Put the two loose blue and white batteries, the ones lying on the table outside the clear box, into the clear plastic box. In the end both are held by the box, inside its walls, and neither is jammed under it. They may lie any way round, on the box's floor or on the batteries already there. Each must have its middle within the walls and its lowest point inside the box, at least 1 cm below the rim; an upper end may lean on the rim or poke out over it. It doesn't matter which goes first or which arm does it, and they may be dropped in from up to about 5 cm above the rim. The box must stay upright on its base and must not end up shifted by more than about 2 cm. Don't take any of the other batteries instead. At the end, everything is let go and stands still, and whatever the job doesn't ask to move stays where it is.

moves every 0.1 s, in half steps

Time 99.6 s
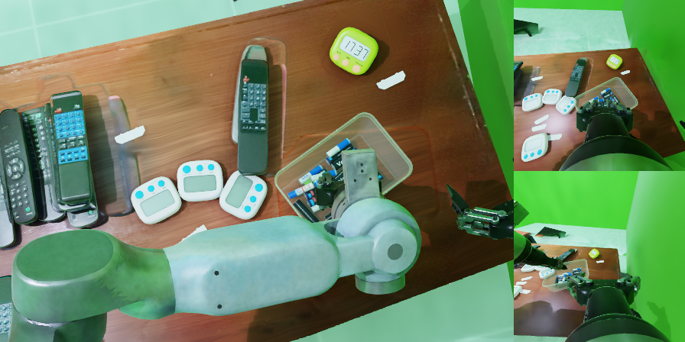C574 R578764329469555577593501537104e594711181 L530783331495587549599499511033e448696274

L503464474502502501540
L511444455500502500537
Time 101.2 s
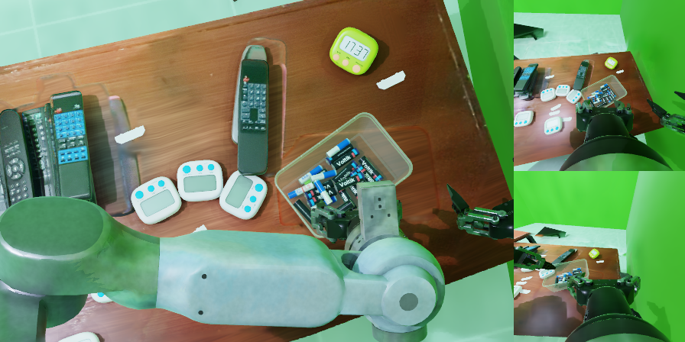C574 R578764329469555577593501537104e594711181 L532764317496587549600499509075e446686282

hold
hold
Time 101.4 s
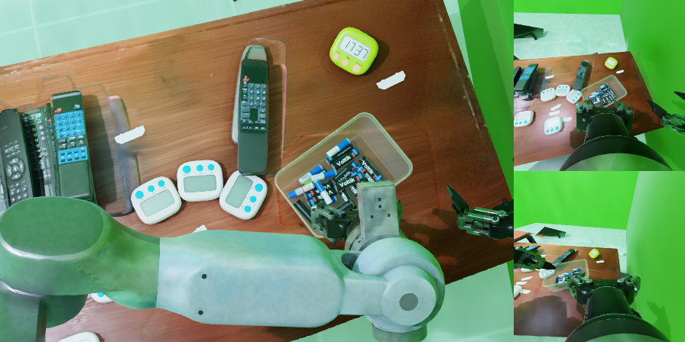C574 R578764329469555577593501537104e594711181 L532764317496587549600499509075e446686282

hold
hold
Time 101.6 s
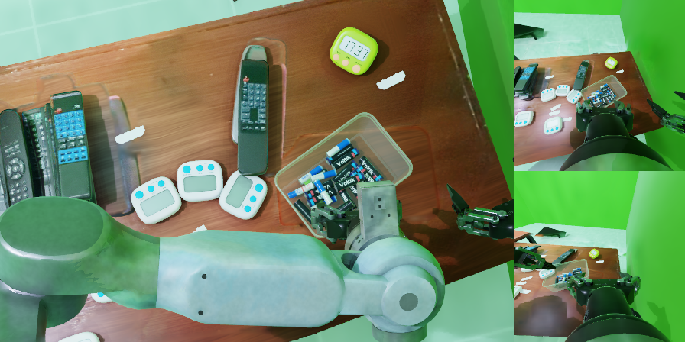C574 R578764329469555577593501537104e594711181 L532764317496587549600499509075e446686282

done
